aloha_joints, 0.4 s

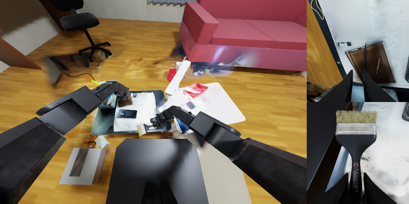R joints -25 11 55 -57 18 60 0, 397 17 19, -21 59 -78, 95 32 -1, 26. L joints 42 -27 -57 54 -23 -52 -16, 622 249 84, 30 -5 -95, -93 19 -30, 17. Torso joints 220. Base. Camera 218 26 698, 50 0 -87, 0 -100 0
[0.731, -0.470, -0.996, 0.948, -0.396, -0.914, -0.284, 0.17, -0.429, 0.188, 0.959, -1.002, 0.313, 1.049, 0.003, 0.26, 0.220, 0.000, 0.000, 0.000]

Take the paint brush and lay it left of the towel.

[0.598, -0.560, -0.889, 1.182, -0.227, -0.980, -0.440, 0.92, -0.418, 0.188, 0.898, -1.083, 0.240, 1.087, 0.133, 0.00, 0.220, 0.000, 0.000, 0.000]
